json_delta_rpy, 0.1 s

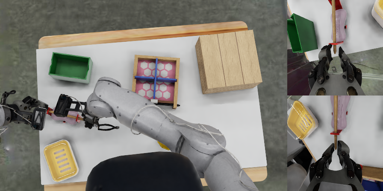R 334 171 59, -15 35 -92, 92 -29 -26, 9. L 388 329 40, 17 -63 -76, -86 28 -43, 19. Camera 186 -9 1345, 17 -1 -99, -8 -100 0

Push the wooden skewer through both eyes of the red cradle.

{"right": {"position": {"x": 0.2, "y": -6.8, "z": 16.1}, "rotation": {"roll": 0.4, "pitch": 0.0, "yaw": 0.0}, "grip": 0.18}, "left": {"position": {"x": -2.5, "y": 3.6, "z": 11.5}, "grip": 0.20}}
